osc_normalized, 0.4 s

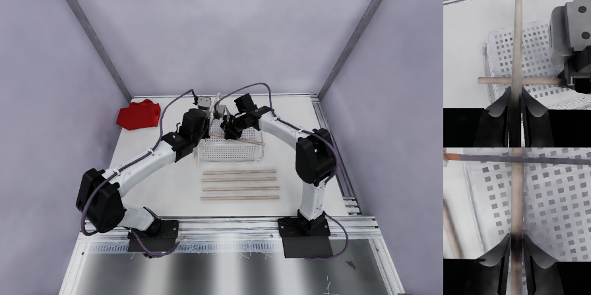R 387 -2 124, 19 68 -71, 97 -25 2, 14. L 375 89 219, 87 -20 -45, -24 -97 -2, 10. Camera -114 14 860, 51 1 -86, -1 -100 -2

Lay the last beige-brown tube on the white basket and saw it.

[0.000, 0.000, 0.000, 0.000, 0.000, 0.000, 1.00, 0.001, -0.003, -0.001, 0.000, 0.000, 0.000, 1.00]
